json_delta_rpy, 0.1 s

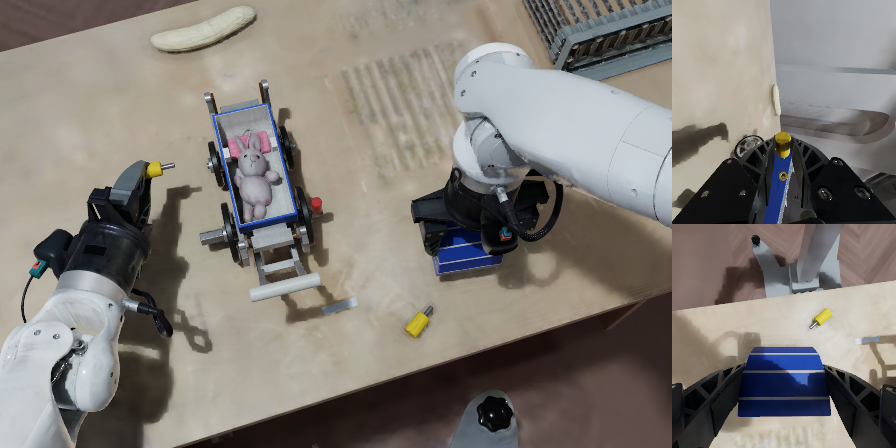R 462 -212 82, -17 2 -98, 10 100 1, 77. L 622 135 111, 87 -43 -23, 25 -1 97, 17. Camera 175 26 1003, 35 -9 -93, -26 -97 0

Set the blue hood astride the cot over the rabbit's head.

{"right": {"grip": 0.70}, "left": {"grip": 0.02}}
